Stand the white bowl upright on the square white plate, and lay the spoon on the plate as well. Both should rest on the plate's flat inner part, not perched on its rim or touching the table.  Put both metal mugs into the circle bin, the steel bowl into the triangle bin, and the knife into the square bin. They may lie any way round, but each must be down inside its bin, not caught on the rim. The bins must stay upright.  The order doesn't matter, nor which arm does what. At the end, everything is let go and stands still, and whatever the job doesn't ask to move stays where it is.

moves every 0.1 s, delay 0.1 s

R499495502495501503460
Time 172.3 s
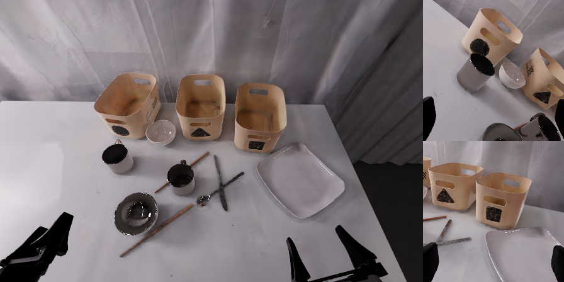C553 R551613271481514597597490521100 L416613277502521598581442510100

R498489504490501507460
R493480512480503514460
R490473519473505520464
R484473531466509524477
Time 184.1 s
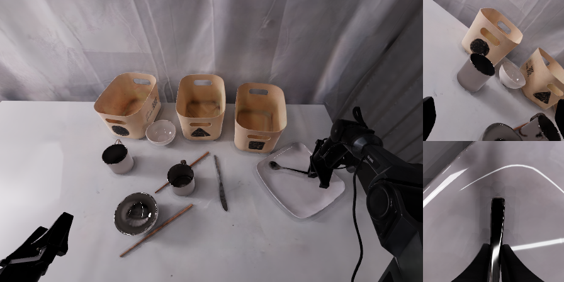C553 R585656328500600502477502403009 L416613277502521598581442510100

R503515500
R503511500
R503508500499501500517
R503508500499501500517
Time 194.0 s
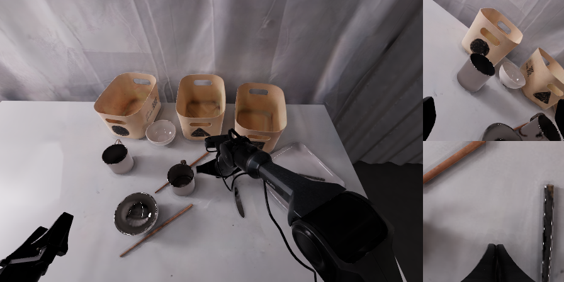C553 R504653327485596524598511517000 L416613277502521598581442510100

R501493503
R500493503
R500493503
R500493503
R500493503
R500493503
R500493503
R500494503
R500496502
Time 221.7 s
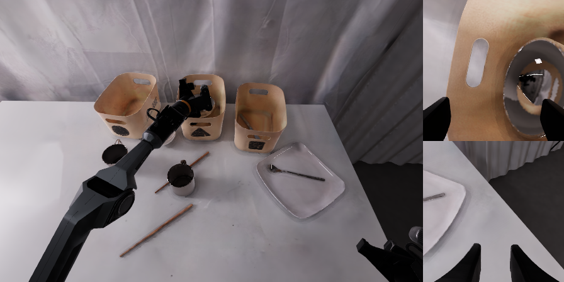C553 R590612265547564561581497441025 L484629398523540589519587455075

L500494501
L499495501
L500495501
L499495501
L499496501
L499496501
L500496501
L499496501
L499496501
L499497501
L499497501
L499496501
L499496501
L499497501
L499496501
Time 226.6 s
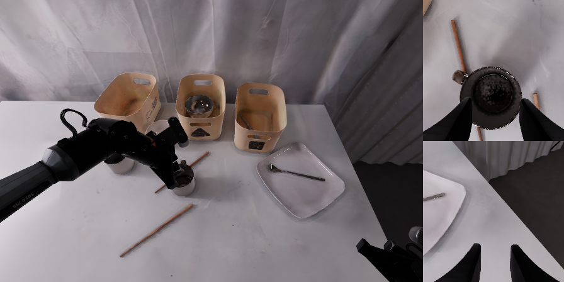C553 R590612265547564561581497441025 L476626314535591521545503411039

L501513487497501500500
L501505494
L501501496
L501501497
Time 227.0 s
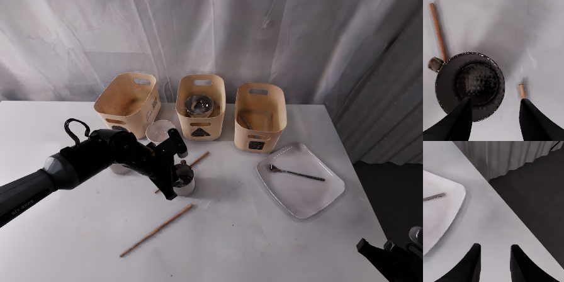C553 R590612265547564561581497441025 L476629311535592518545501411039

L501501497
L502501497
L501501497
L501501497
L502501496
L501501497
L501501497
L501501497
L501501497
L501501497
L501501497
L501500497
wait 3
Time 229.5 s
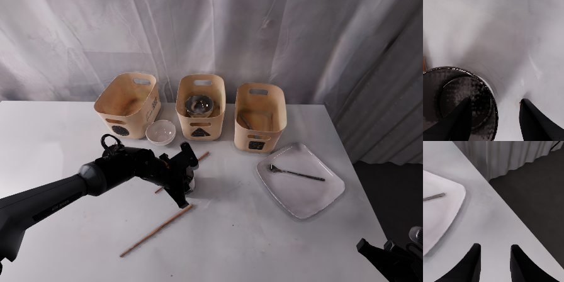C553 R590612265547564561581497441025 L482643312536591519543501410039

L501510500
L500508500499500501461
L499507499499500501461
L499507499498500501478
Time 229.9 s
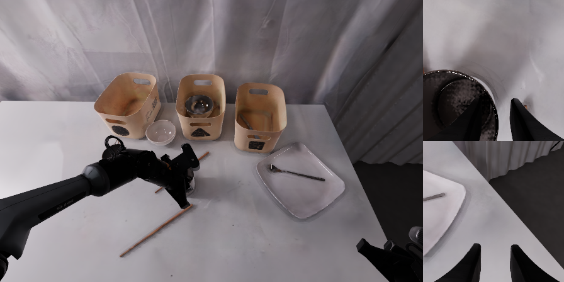C553 R590612265547564561581497441025 L482644312537591519543502410005

L499508499
L499507499498500501495
L498507499498500501495
L498503499
L499499499
L499492498
L498484498
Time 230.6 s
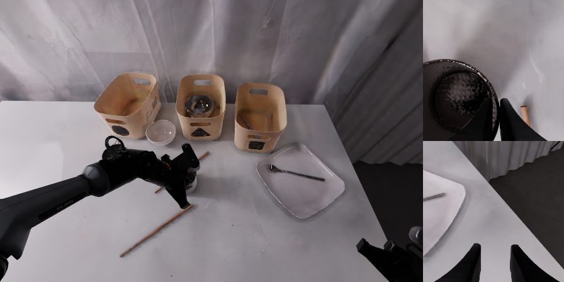C553 R590612265547564561580497441025 L482644311536591518543501410005

L498480500
L499477501
L499483502
L498490502
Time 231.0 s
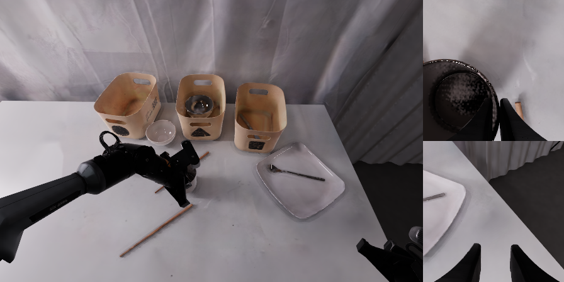C553 R590612265547564561580497441025 L483639311536591517543500410005

L498494501
L498496501
L498496502
L498496502
L498496502
L499496502
L499496502
L498496502
L498496502
L498496502
L499496502
L499496502
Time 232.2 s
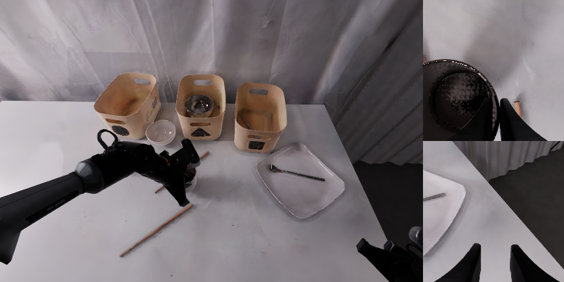C553 R590612265547564561581497441025 L483638311536592517543500410005

L499496501
L499497501
L499497501
L499497501
L499497501
L499497501
L499497501
L500498501
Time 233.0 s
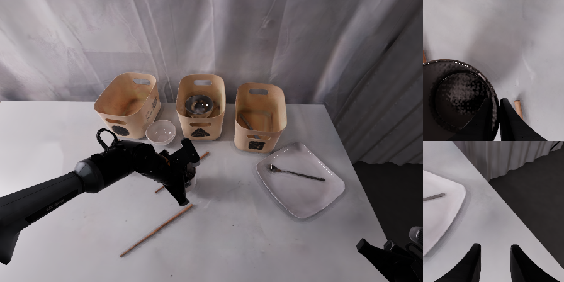C553 R590612265547564561580497441025 L482638311536592517543500410005

hold
hold
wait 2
L499490501
L498480501500499499495
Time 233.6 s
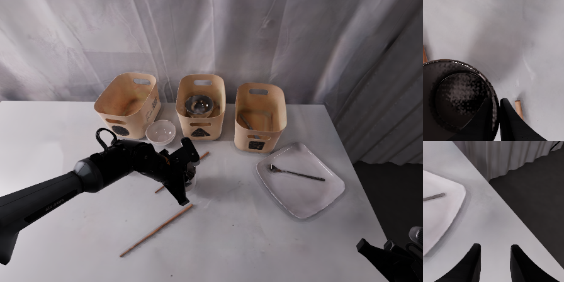C553 R590612265547564561580497441025 L483637311536592517543500410005

L495462513501493496495
L492450526503488494495
L487446545504480491495
L485448557505476489495
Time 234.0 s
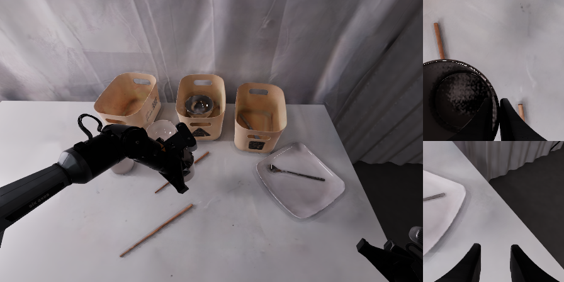C553 R590612265547564561580497441025 L482622319539589524552500415005

L481456565506473487495
L479466569505473486495
L474474571504473485495
L471476573505472484495
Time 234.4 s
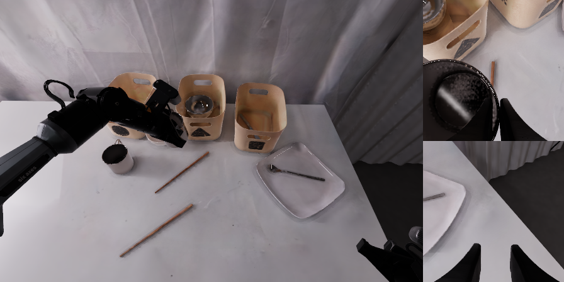C553 R590612265547564561580497441025 L476606341542580543575496434005

L467476573507472482495
L464476574508472481495
L459477572509473480495
L454478570509473479495
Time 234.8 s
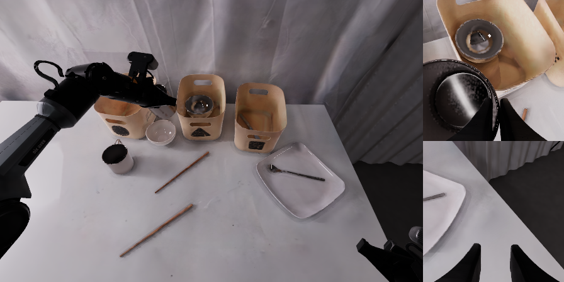C553 R590612265547564561580497441025 L464598365539569562590485460005

L448481567510474479495
L444483564510475478495
L440490560510475478495
L436497556509476478495
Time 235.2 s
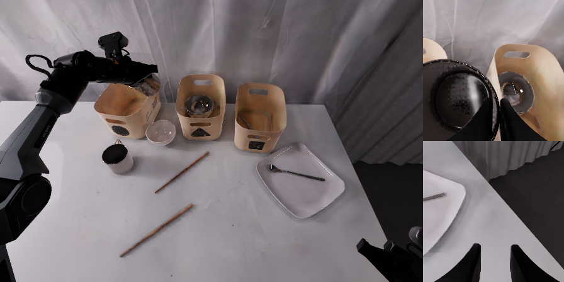C553 R590612265547564561580497441025 L447592386532554578593467485005

L443510547506480481495
L450521539504483484495
L467534528500489489495
L480541521498493493495
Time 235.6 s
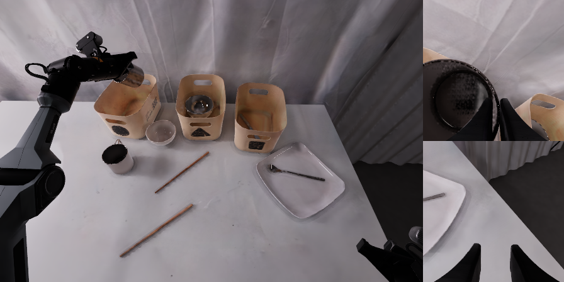C553 R590612265547564561580497441025 L429599400523547585587451503005

L490545515496496496495
L495547512495498497495
L496547510495498498495
L496547508495499499495
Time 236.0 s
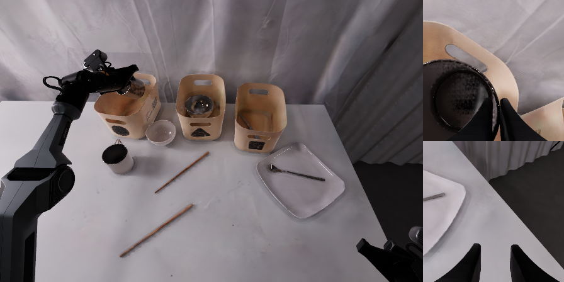C553 R590612265547564561580497441025 L428615402522554581586450510005

L496547506495499499495
L496547505495499499495
L496539504496499499495
L496532504497499499495
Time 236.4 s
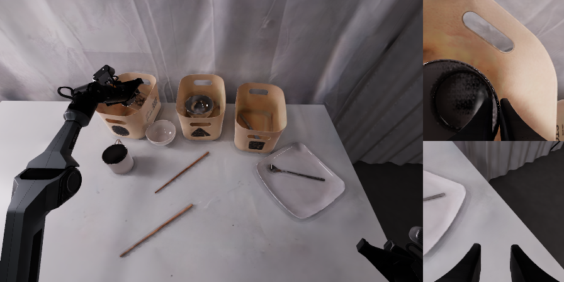C553 R590612265547564561580497441025 L427630402522560577585450514005

L496523503
L496517503500499500495
L496509504
L497505504
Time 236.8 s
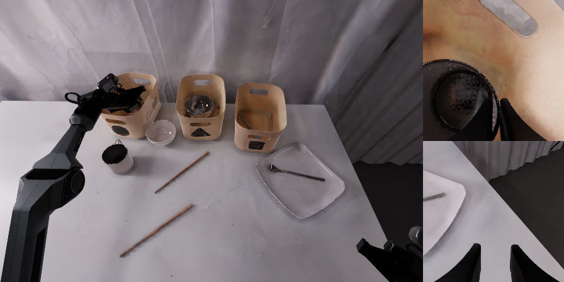C553 R590612265547564561580497441025 L427636402522562575585450516005

L497505503501499500522
L497505503501499500522
L497505503501499500514
L497505502
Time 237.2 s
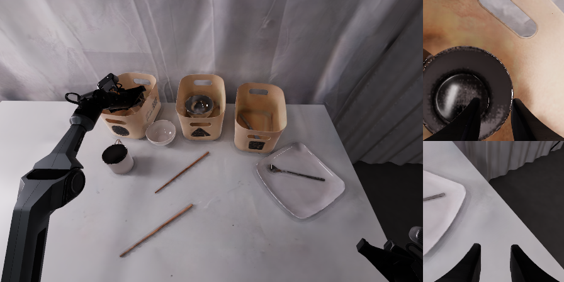C553 R590612265547564561580497441025 L427635403522562576585450516026

L497506502
L497507502
L497505502
L497505502
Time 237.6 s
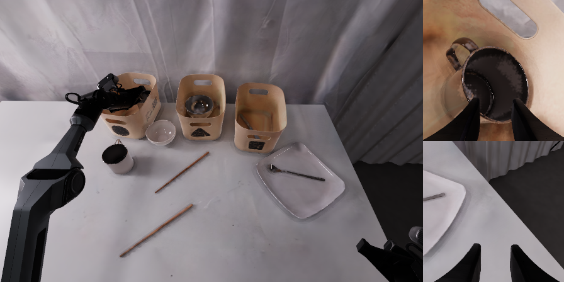C553 R590612265547564561580497441025 L427636403522561576585450516026

L497505502
L497505502
L497505502
L497505502
L497505502
L498505501
L498505501
L498505501
L498505501
L498505500
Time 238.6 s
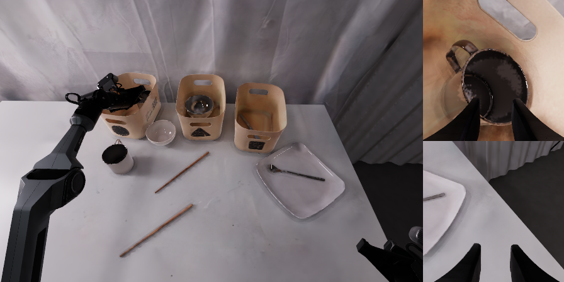C553 R590612265547564561580497441025 L427635403522561576585450516026

L498506500
L498506500
L498504500
L499503500
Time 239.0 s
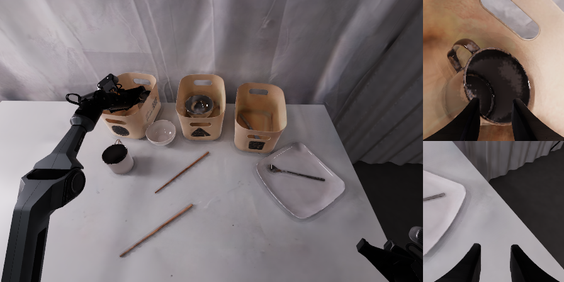C553 R590612265547564561580497441025 L427636403522561576585450516026

L499503500
L499503500
L499503501
L499503501
L499502500
L499504500
L499505500
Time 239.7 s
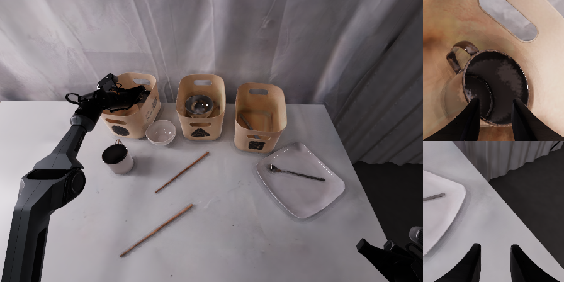C553 R590612265547564561580497441025 L427635403522561577585450516026

L499505500
L499506499
L499507499
L499507499
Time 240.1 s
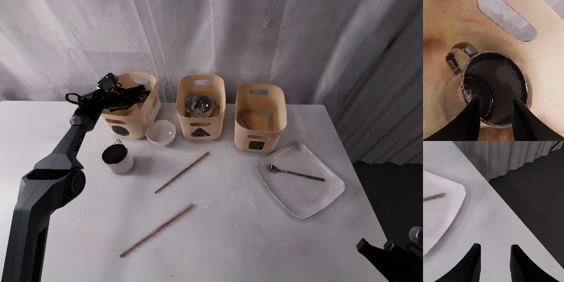C553 R590612265547564561580497441025 L427635403522560577585450516026

L499506499
L499506499
L499505500
L499503500
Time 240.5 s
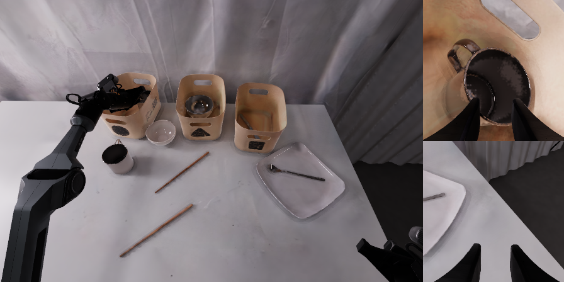C553 R590612265547564561580497441025 L427636403522561576585450516026

L499502500
L499503500
L499503500
L499493500501500500512
L500482501503501500512
L500462499506501501506
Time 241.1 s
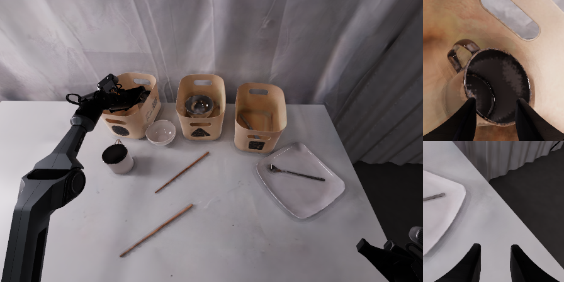C553 R590612265547564561580497441025 L427635403522560577585450516037

L500444498508501501500
L495443486505503506500
L490450476501505511500
L481469455493509519500
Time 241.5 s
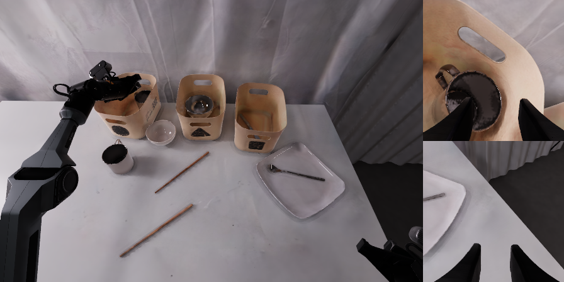C553 R590612265547564561580497441025 L426619402522555580586451511037

L475484439486512524500
L473499426482514525500
L474507421481515524500
L479514418481516521500
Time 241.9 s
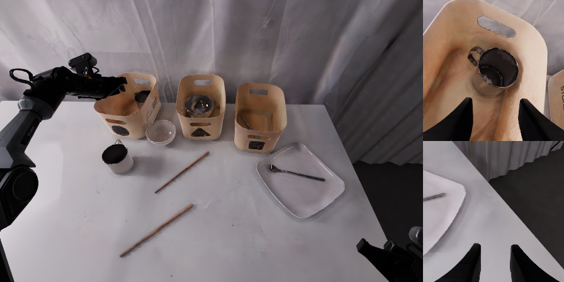C553 R590612265547564561580497441025 L418612383516569570596473504037

L482518418481516519500
L485524419482516516500
L487527421483515514500
L490531433485514511500
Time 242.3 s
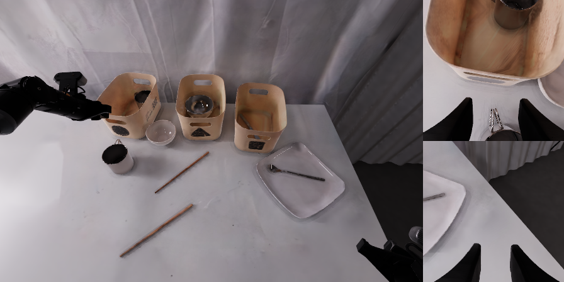C553 R590612265547564561580497441025 L411617353511585551599494488037

L493534445487512509500
L495531466491508506500
L497527482494505504500
L497515494498503502500
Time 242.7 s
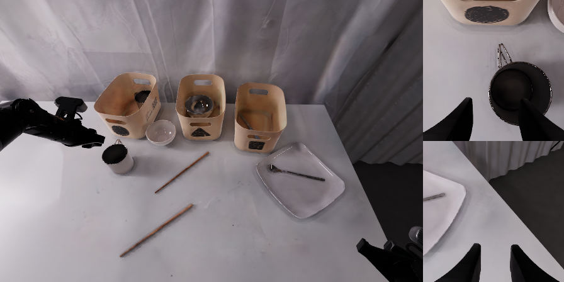C553 R590612265547564561580497441025 L410626339509591540598499479037

L498508498
L499505498
L499505498
L499505497
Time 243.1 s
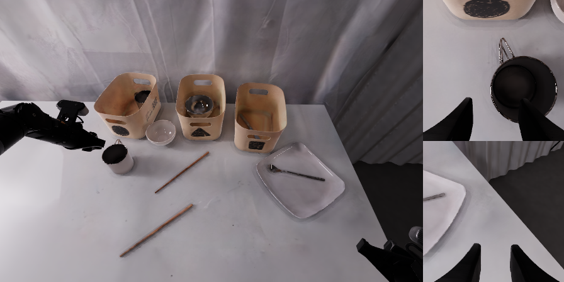C553 R590612265547564561580497441025 L409627339509591540597500477037

L499505497
L500505498
L500505498
L500504498
L500504498
L500505498
L500504498
L500504498
L500505498
L500505498
L500504498
L500504498
L500505498
L500505498
L500504498
L500504498
L500505498
L500505498
L500504498
L500504498
L500514502
L501523506
L502537510
L504548512
L504544510
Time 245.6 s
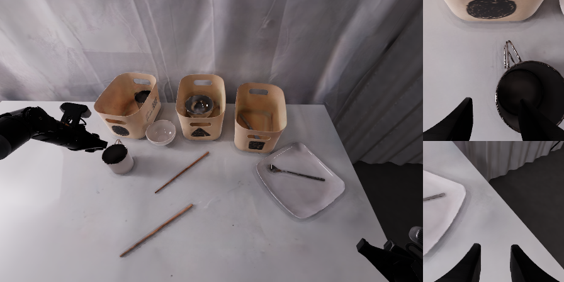C553 R590612265547564561580497441025 L408635342508591541598501478037

L505536507
L504526504
L504521502
L504516500
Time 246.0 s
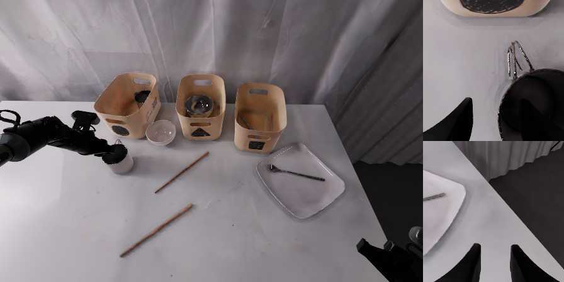C553 R590612265547564561580497441025 L408642344508591541598501478037

L504512498
L504510497498500499462
L504510497498500499462
L504509497498500499478
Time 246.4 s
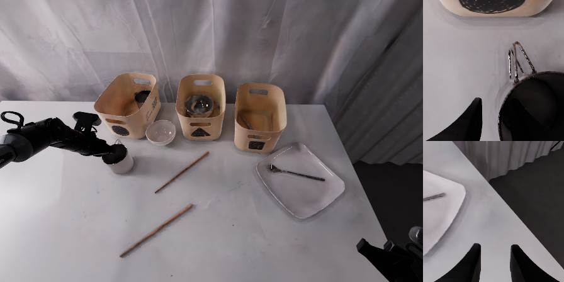C553 R590612265547564561580497441025 L409643345508591541598501478013

L504509497
L503509496
L503509496
L504505496
L504501496
L504493496
L504486496
